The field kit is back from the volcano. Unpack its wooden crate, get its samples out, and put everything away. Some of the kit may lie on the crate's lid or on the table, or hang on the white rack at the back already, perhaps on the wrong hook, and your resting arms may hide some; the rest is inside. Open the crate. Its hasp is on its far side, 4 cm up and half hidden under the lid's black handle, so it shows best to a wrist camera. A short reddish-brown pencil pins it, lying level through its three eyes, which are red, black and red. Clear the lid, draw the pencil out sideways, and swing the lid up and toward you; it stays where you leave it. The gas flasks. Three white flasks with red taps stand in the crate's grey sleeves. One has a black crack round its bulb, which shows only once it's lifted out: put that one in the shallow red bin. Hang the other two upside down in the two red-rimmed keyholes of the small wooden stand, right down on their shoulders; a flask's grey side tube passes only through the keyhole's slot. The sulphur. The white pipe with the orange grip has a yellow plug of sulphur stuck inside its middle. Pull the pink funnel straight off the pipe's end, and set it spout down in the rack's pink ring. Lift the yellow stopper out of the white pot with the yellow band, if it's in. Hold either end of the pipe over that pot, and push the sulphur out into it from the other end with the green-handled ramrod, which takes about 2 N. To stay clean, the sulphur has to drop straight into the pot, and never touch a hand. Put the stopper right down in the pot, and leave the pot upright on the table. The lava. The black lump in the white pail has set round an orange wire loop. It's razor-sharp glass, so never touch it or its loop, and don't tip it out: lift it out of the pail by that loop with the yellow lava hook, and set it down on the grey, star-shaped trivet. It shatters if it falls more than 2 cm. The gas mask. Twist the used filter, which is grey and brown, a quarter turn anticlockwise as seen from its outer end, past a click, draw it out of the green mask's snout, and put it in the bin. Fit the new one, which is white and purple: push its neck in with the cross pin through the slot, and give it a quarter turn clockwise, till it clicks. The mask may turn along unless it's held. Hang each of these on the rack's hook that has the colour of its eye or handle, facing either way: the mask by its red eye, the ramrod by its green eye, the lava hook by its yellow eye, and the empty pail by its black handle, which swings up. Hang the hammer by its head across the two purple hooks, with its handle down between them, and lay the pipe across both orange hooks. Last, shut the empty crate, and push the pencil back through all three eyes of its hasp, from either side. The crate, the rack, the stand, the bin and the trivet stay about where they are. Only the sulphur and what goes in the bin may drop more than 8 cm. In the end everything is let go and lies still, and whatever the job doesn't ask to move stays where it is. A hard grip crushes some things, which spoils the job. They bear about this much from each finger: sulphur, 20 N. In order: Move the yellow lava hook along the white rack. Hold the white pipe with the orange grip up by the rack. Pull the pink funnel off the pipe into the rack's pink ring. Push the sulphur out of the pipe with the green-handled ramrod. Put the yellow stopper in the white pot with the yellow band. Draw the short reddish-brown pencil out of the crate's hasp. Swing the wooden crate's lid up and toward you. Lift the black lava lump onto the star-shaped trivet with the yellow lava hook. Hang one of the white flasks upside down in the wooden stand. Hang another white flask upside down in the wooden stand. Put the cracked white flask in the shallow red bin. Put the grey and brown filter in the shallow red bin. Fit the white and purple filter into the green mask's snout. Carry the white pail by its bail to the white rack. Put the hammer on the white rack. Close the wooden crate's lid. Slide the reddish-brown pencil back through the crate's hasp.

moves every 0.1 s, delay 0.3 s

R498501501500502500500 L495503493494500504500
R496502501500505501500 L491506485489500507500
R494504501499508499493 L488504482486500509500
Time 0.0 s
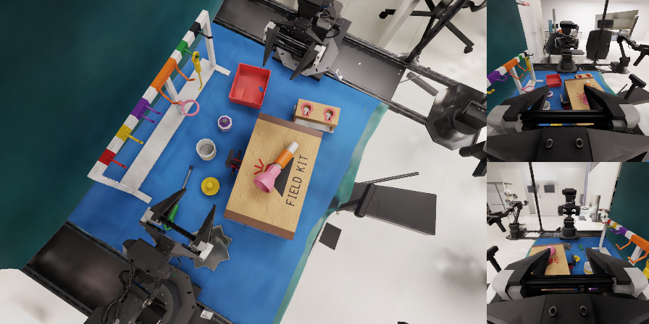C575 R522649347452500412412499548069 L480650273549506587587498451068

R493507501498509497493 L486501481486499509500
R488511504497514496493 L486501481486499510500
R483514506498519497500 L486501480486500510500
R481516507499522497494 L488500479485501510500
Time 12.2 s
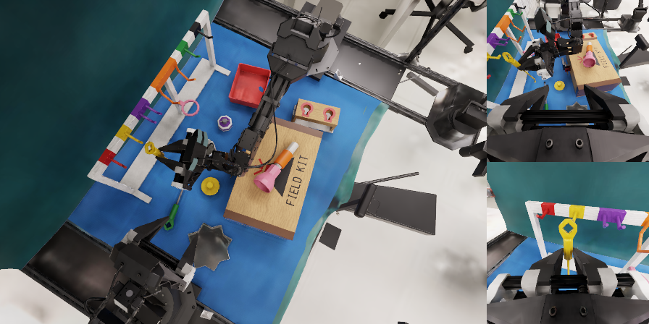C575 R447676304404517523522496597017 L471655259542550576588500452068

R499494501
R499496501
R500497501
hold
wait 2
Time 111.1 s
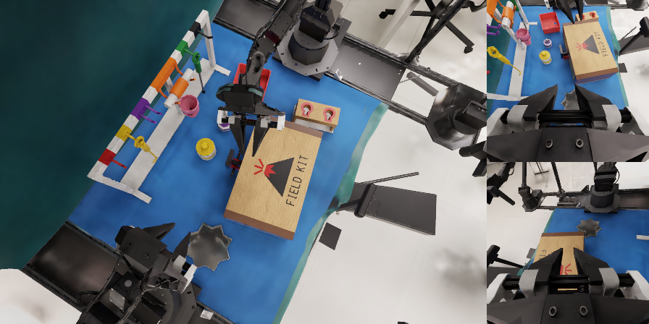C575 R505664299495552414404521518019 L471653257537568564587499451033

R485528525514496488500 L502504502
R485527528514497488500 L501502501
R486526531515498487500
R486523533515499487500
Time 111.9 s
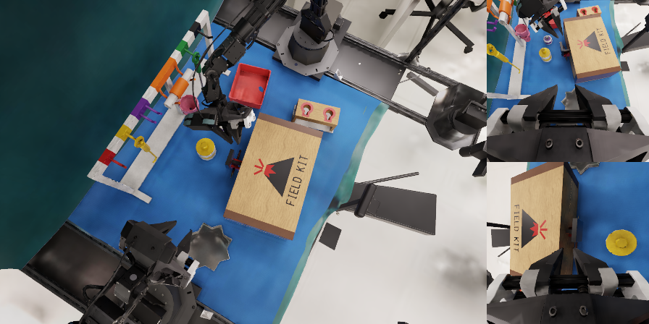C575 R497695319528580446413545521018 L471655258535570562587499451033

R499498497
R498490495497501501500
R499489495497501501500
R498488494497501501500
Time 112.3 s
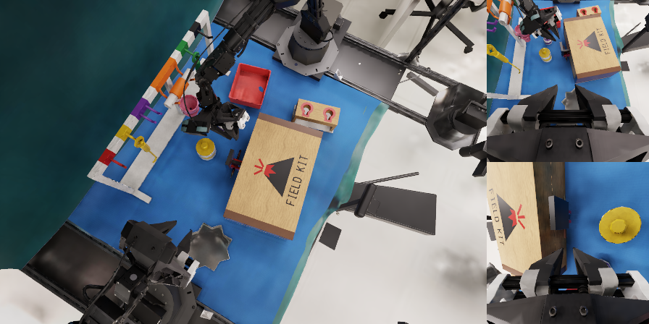C575 R496705324535583456417549527018 L471655258535570562587499451033

R499487494497501502500
R499488495497501502500
R499489496497501501500
R500492497
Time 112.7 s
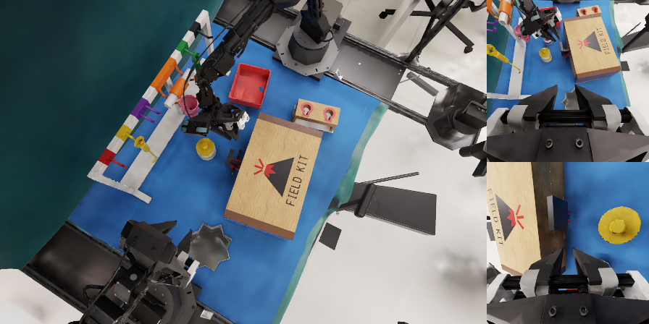C575 R496705324535583456417549527018 L471655258535570562587499451033

R499495499
R499497500
hold
hold
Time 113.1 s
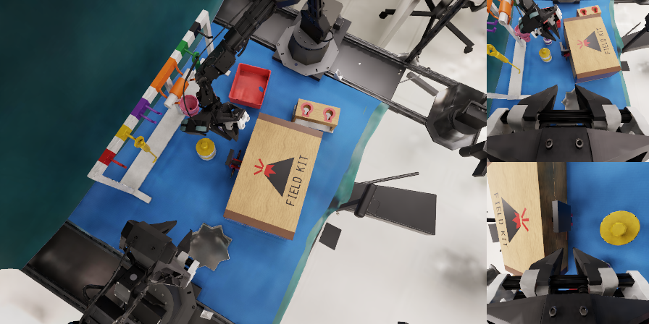C575 R496703323534582454417549527018 L471655258535570562587499451033

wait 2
R502506496
R505513493
R508519491
R511524491
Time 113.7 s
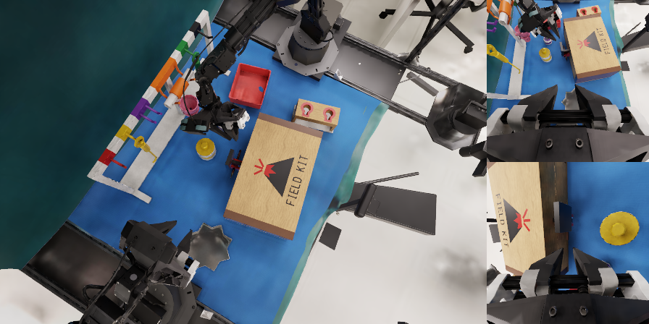C575 R496702323533582453417549527018 L471655258535570562587499451033

R510522496502498498500
R509522497503499498500
R509521497
R509521497
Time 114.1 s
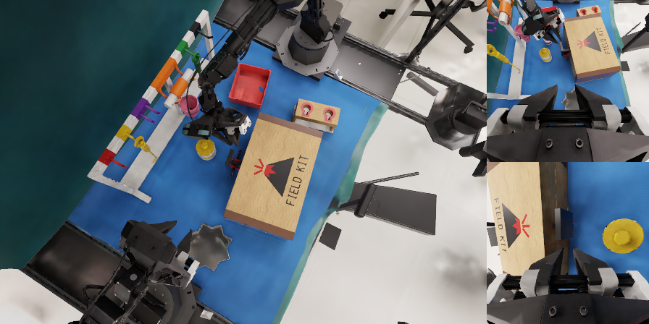C575 R497705319532582452416548526018 L471655258535570562587499451033

R509518499
R508517500
R508517500
R508518500
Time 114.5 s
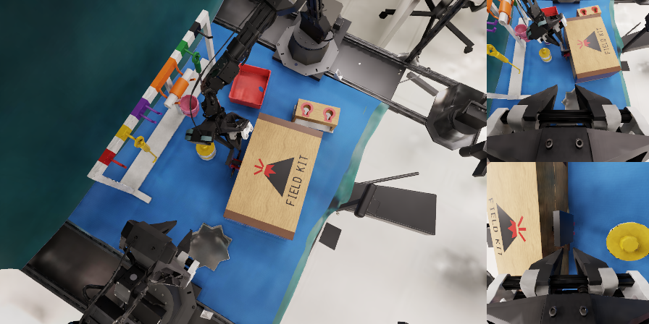C575 R498708317532582452416548527018 L471655258535570562587499451033

R509519500
R509519500
R508516501
R507513502
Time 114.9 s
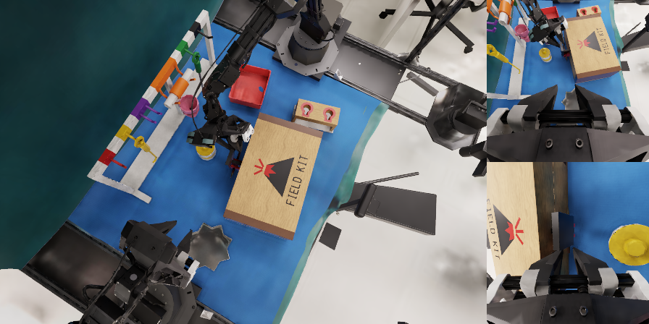C575 R499710316532582452417548527018 L471655258535570562587499451033

R506511503
R505512504
R505509503
R502504502
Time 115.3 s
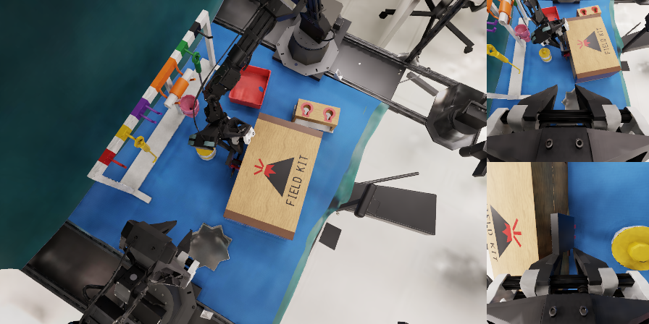C575 R499712315532582452417548527018 L471655258535570562587499451033

R502502501
hold
hold
hold
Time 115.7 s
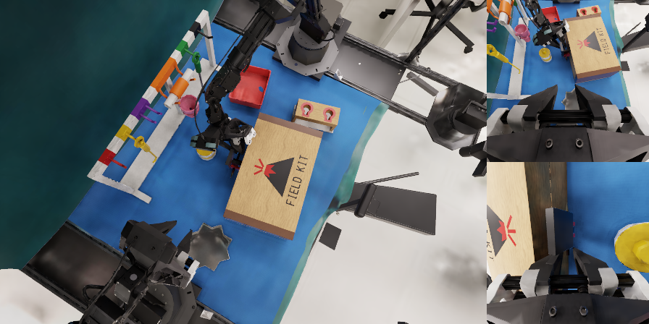C575 R501714316533582454417549527018 L471655258535570562587499451033

hold
R500501500500499500482
R500501500500500501482
R499499500500500501494
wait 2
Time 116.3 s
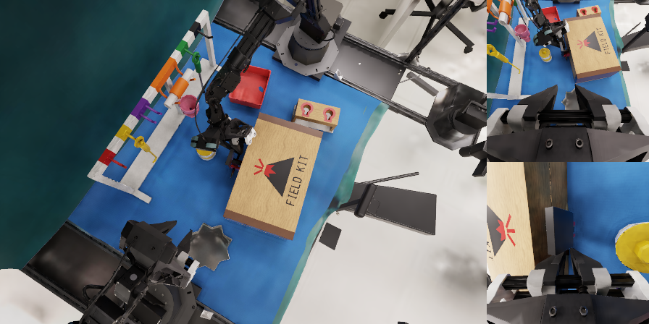C575 R501715316534582454417549527006 L471655258535570562587499451033

hold
R501499502
R501498503
R500498503
R500498502
R500498502
R500499502
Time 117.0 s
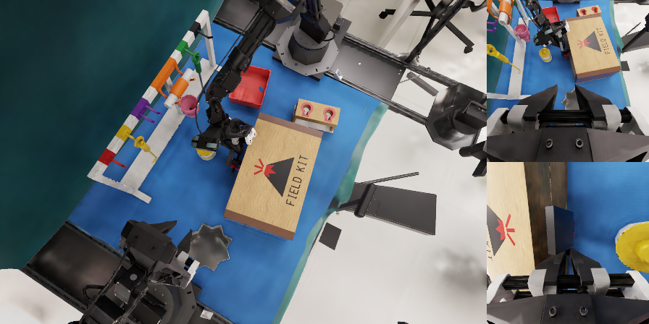C575 R501715316533582454417548527004 L471655258535570562587499451033

R500498501
R499498501
R502498509
R505498518
R507499522
R507499522
R508499522
R507499522
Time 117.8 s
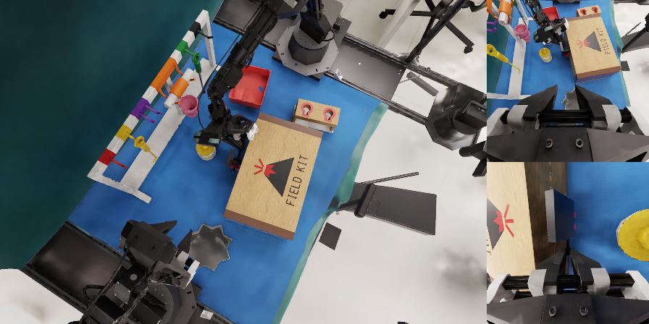C575 R502715320533583455417548527004 L471655258535570562587499451033

R507498523
R505496522
R501496514
R498483512
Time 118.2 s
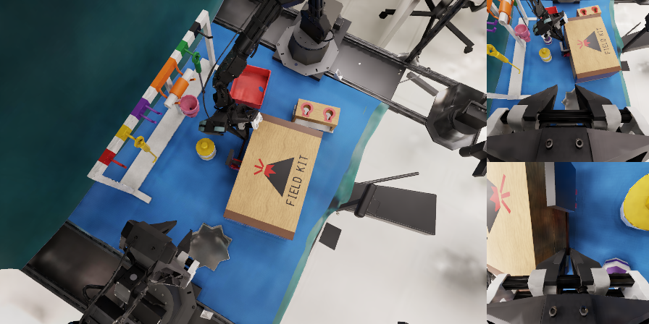C575 R506715329534583455416548526004 L471655258535570562587499451033

R497470512
R496476510
R496488505
R497498501
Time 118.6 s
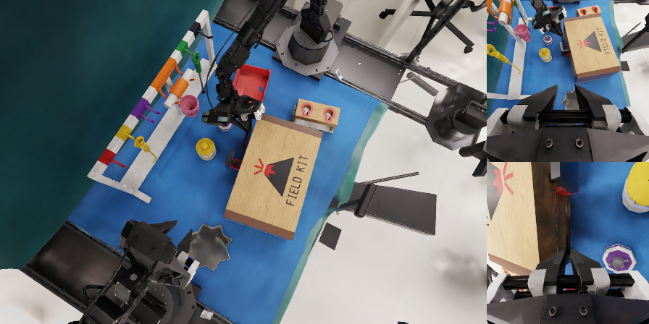C575 R507713334534583455416548526004 L471655258535570562587499451033

R497499500
R497500500
R497500500
R497500500
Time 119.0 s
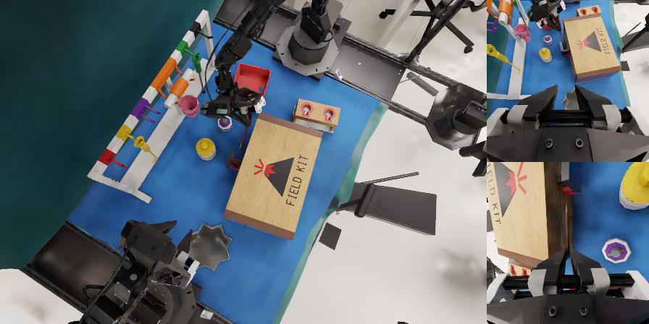C575 R507707336533583455416548525004 L471655258535570562587499451033

R497500500
hold
hold
hold
hold
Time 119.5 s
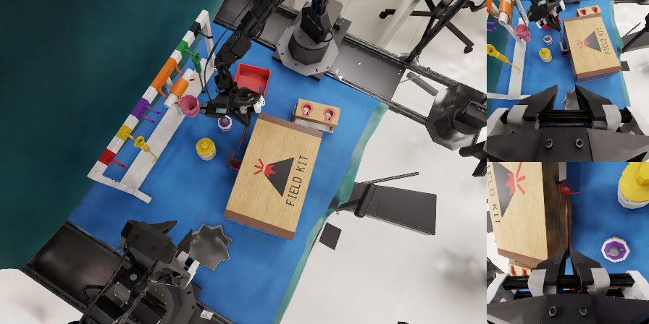C575 R507707337533583455416548526004 L471655258535570562587499451033

R500476499
R500452499
R500434499499498501497
R500429500498497502497
R505456506497489504497
R509483511496482506497
R511502514497479507497
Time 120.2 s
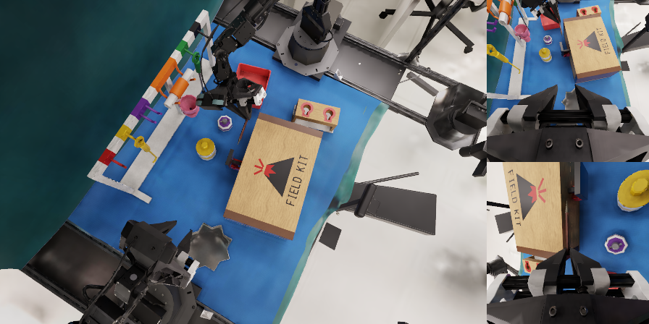C575 R507691336534582454418550527004 L471655258535570562587499451033

R513507515497479507497
R515511516497478506497
R515512516496478506497
R515512516497478506497
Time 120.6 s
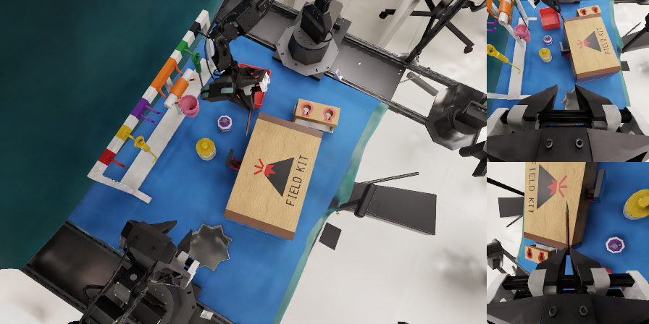C575 R509685339538582458411545508004 L471655258535570562587499451033

R515512516497478505497
R515512516497478505497
R516512516497478505497
R517512516497478505497
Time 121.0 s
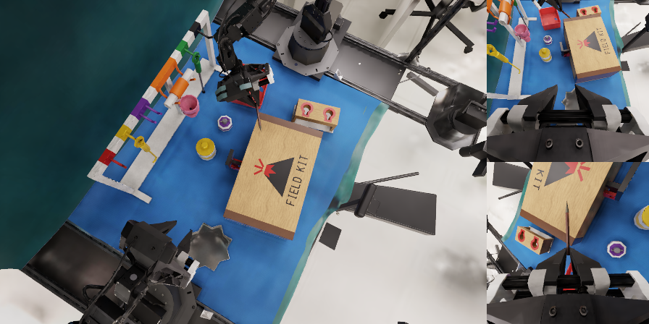C575 R514689345542584464409537481004 L471655258535570562587499451033

R518513516497478505497
R519513515497477505497
R519513515497477506497
R518513515497477506497
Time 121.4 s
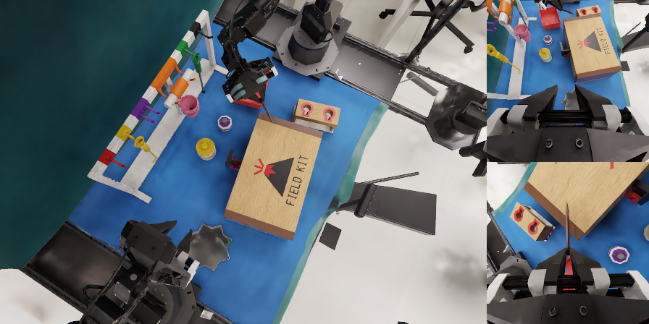C575 R517692350544585471414531459004 L471655258535570562587499451033

R518514516498477505497
R518514516498477505497
R518513516498477506497
R518514516498477505497
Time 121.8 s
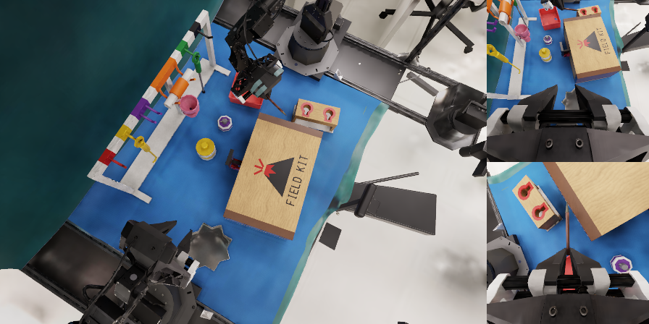C575 R522696355544587479428521433004 L471655258535570562587499451033

R518514516497477505497
R517514516498477505497
R517514517498477505496
R518514517498476505497
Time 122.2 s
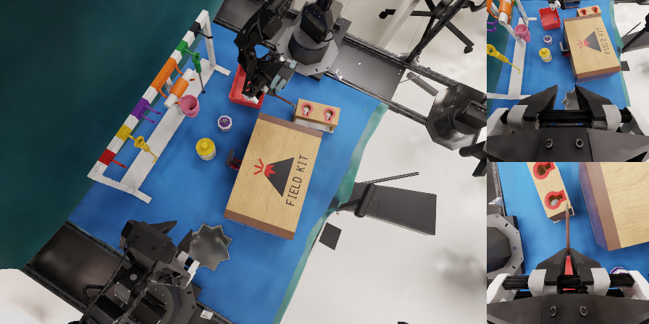C575 R527700360542590487448512416004 L471655258535570562587499451033

R517515518498477505497
R517515517498477505497
R517515518498477505497
R515523515499481504497
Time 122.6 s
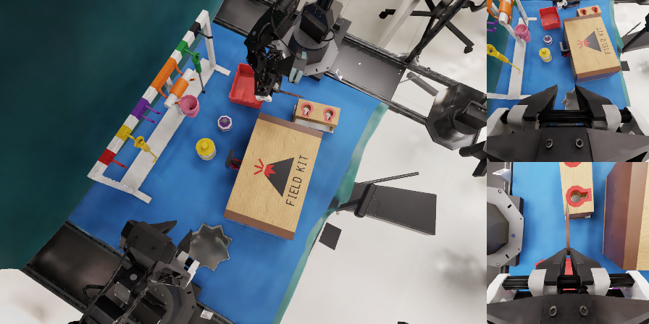C575 R531703364539592493469506405004 L471655258535570562587499451033

R512531513500485503497
R509533509502491501497
R507532507503495500497
R506530506502498499497
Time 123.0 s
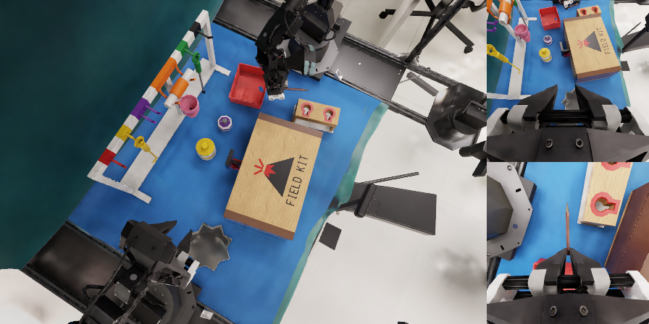C575 R535709369532595498495499400004 L471655258535570562587499451033

R506530505502498498497
R506521506503498498497
R506512506503499498497
R507506507503498498497
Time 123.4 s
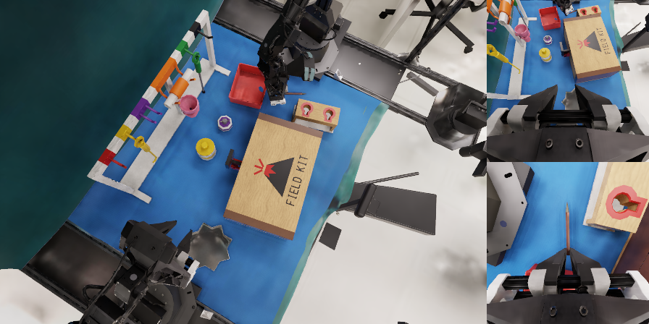C575 R535719370530595499500499400004 L471655258535570562587499451033

R507505507502498498497
R507505506502498498497
R507504506502498498497
R505503505502499498518
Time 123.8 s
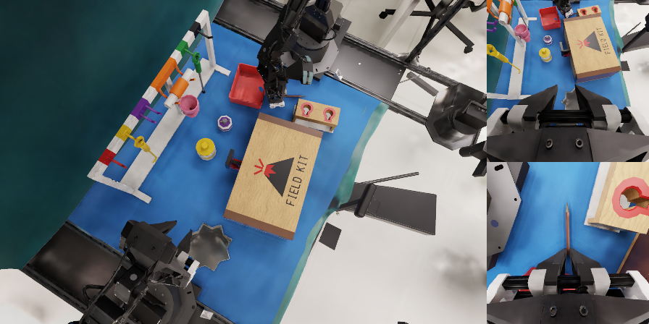C575 R535722370530595499500499400004 L471655258535570562587499451033

R504502503501499499518
R503501502501499499513
R502501502
R502501502
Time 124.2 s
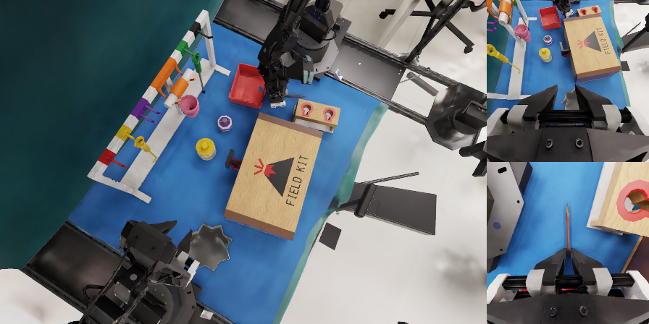C575 R536723371531595500500500400013 L471655258535570562587499451033

R501501502
hold
R501501502
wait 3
R497489501
R494477501
R489468499
R484464496
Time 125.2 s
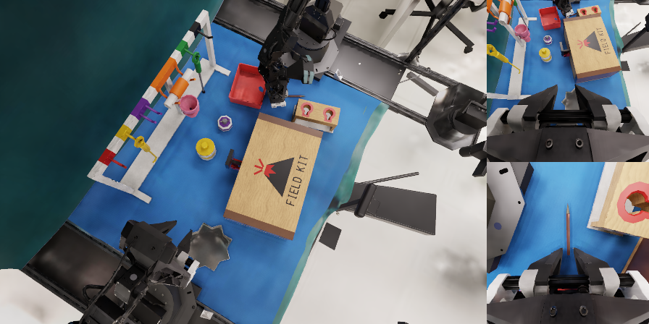C575 R537723371532595501502501400021 L471655258535570562587499451033

R481467488498510501500
R479471479497518501500
R479474474496523501500
R479474472496524501500
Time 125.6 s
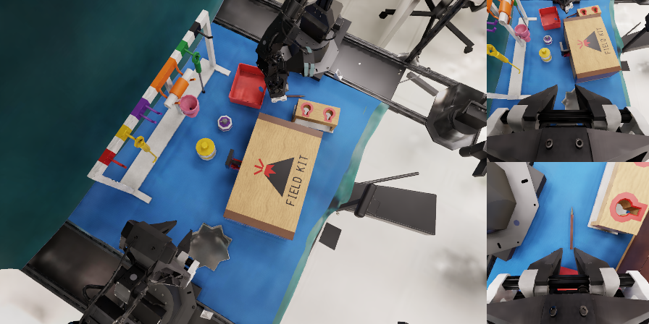C575 R535714372534594503502502400021 L471655258535570562587499451033

R478474472496524501500
R477474472496524501500
R477475472495524500500
R477475472495524500500
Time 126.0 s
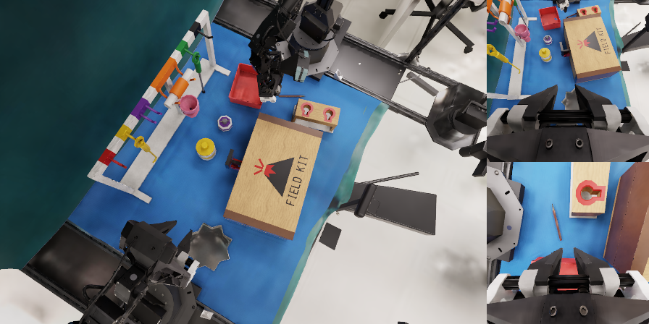C575 R530706365534594494477502403021 L471655258535570562587499451033

R477476472495525501500
R477477472496525501500
R477478472496524501505
R477479471495524501505
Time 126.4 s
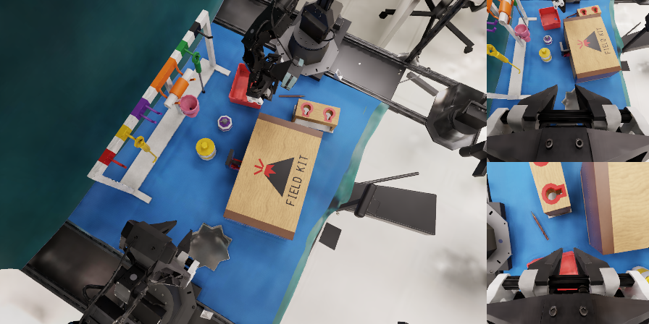C575 R525701358532593484454500411021 L471655258535570562587499451033

R478480470495524500500
R477481471495524501500
R479482471495523501500
R479482470495523501500
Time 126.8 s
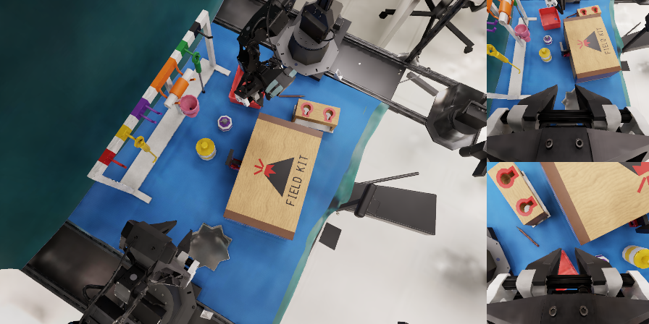C575 R519695349525593473428500431025 L471655258535570562587499451033

R479482470495523501500
R478483470494523502500
R479484470494523502500
R478485470495523502500
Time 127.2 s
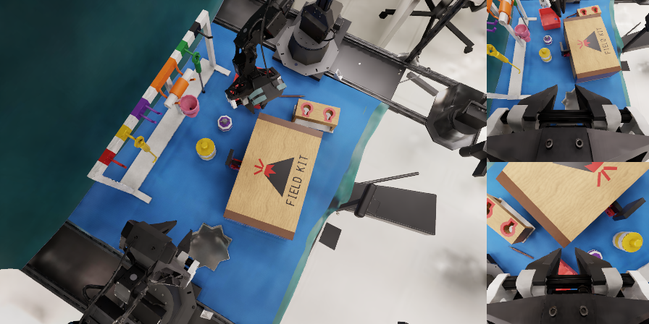C575 R513692341518592466411500454025 L471655258535570562587499451033

R478486470495522502500
R478486470495522502500
R478486471495523502500
R478485471495523503500
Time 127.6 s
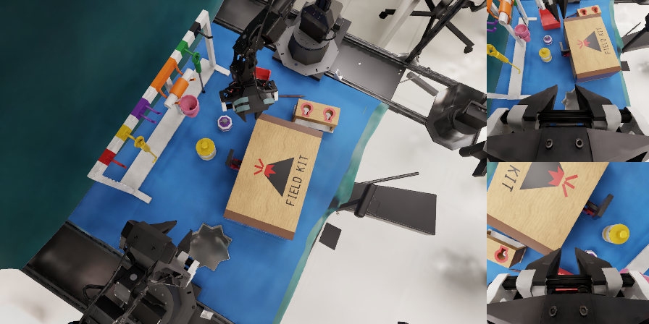C575 R508691334509592461402500478025 L471655258535570562587499451033

R477486471494523503500
R477486470494522503500
R479495471495517503500
R481504471495512503500
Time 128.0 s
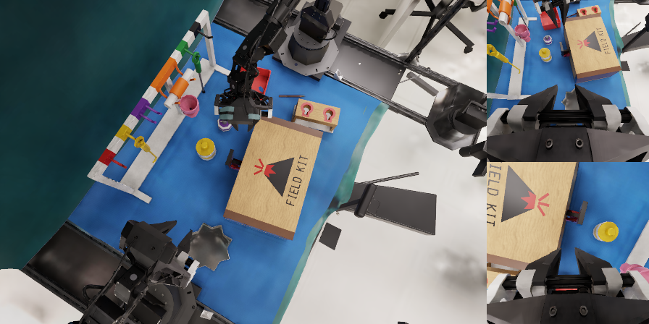C575 R502691325497591459401501510025 L471655258535570562587499451033

R486500478495506504500
R490491485495503504500
R492484489495502503500
R493483491495501503500
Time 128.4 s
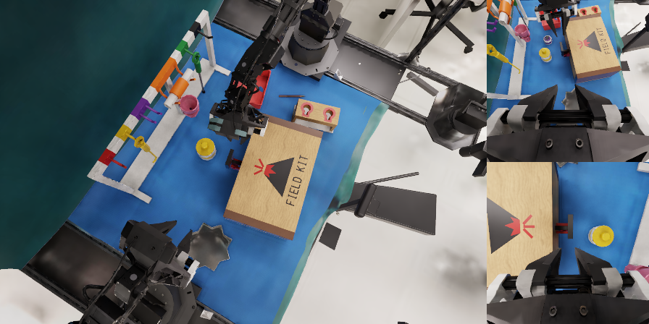C575 R497695318489591460404502529025 L471655258535570562587499451033

R494483492495501503500
R494484492495501503500
R495485493496501502500
R497488496497501502500
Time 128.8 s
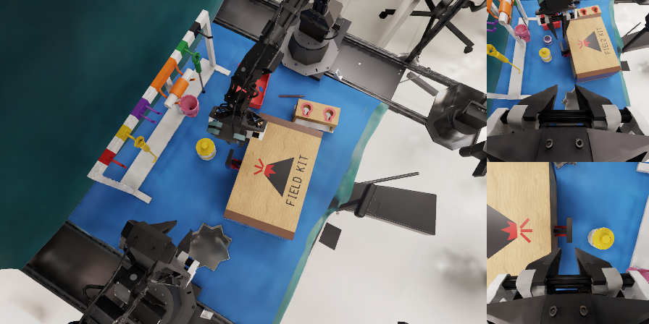C575 R497696317488591459405501530025 L471655258535570562587499451033

R498491498
R499495499
R499497499
hold
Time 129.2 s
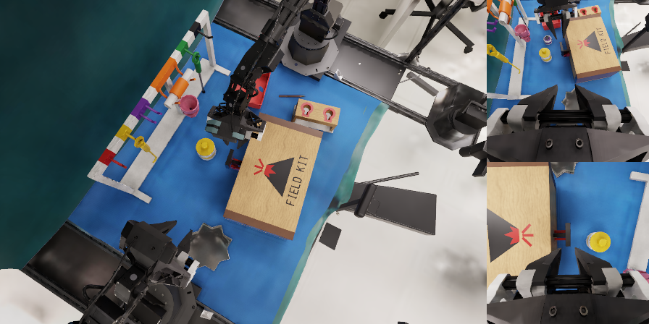C575 R495694315486589457405500531025 L471655258535570562587499451033

hold
hold
hold
R499509496
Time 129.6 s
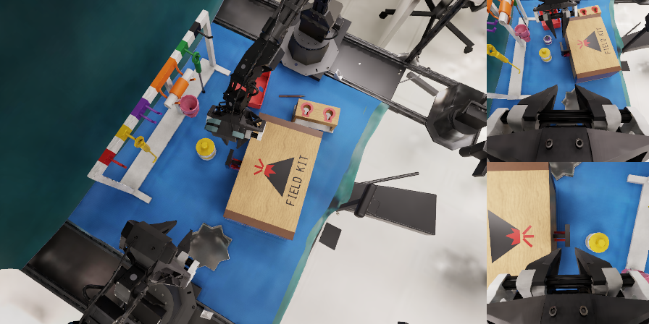C575 R495692315486589456405500531025 L471655258535570562587499451033

R498516492
R498522491
R499519494
R499517495
R499516496
R499517496
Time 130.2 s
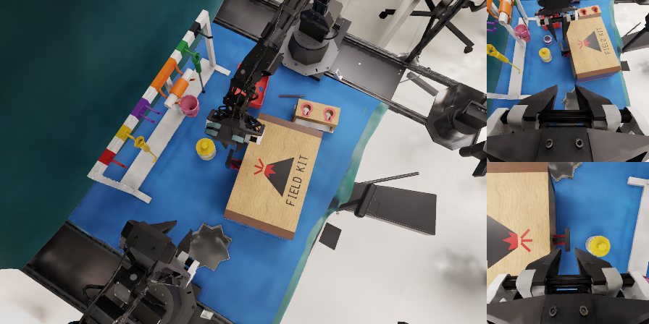C575 R494694313484588455405499531025 L471655258535570562587499451033

R500516496
R499515496
R499514496
R499515497
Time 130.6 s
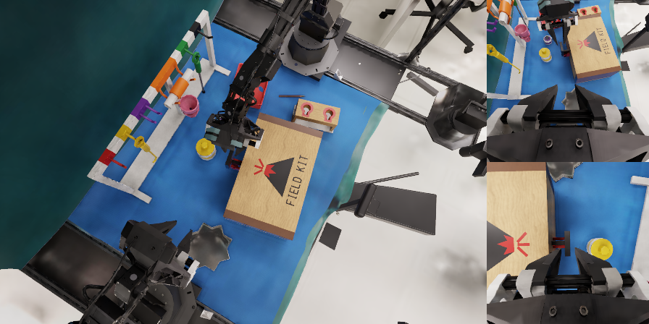C575 R494698311485588455405499531025 L471655258535570562587499451033

R500513498
R501510499
R501508500
R502507501
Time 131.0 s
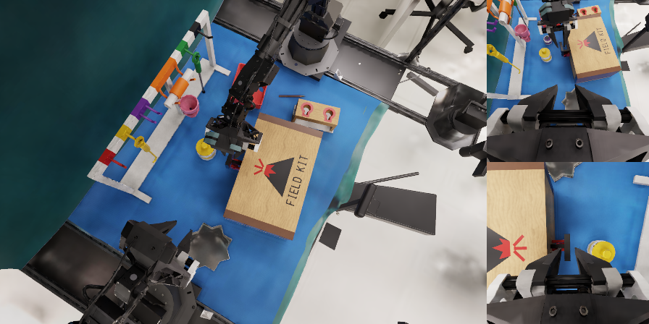C575 R493701309485588455405499531025 L471655258535570562587499451033

R502507501
R501507501
R501506501
R501504500
R500503501
hold
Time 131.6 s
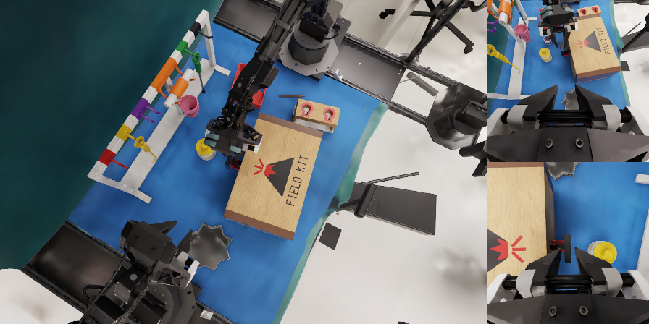C575 R493702309485588455405500531025 L471655258535570562587499451033

hold
hold
R500501501500500500474
R500500501500500500474
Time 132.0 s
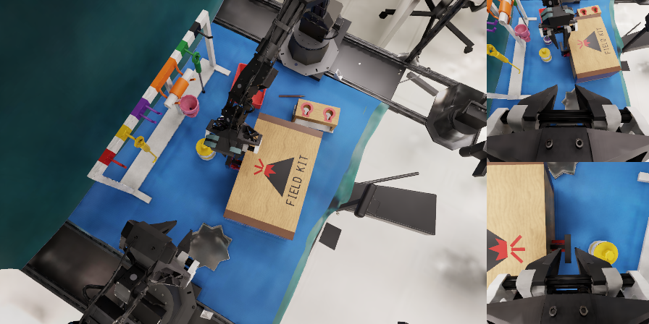C575 R493703309485588456405500531025 L471655258535570562587499451033

R500501501500500500488
R500501501500500500489
R500501501500500500489
R500500500500500500489
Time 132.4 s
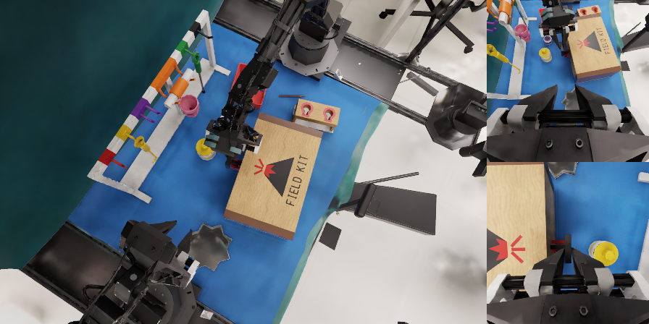C575 R493703309486588456405500531011 L471655258535570562587499451033

R500499501
R500498501
R500498501
R500498501
R500498501
R500498501
R500498501
hold
R503482500503500508490
R506468498505500515490
R510454496507498521490
R514450495507497523490
R518449493507497524490
R520451492508497523490
